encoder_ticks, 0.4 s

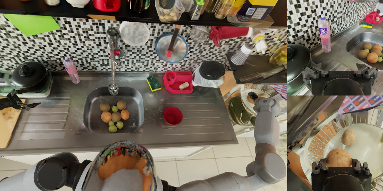R joints 20 32 -63 43 126 -33 23, 709 -708 216, 65 -27 -71, -62 -73 -29, 69. L joints 135 -40 -113 -92 -40 23 76, 304 578 280, 71 -41 -57, -50 -86 -1, 102. Camera -2 -3 1113, 50 2 -87, 23 -97 11
2270,2407,1328,2534,3478,1674,2309,69,3585,1594,761,997,1591,2307,2914,102

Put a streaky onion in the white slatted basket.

2270,2407,1327,2534,3479,1675,2308,83,3585,1594,761,997,1591,2307,2914,60
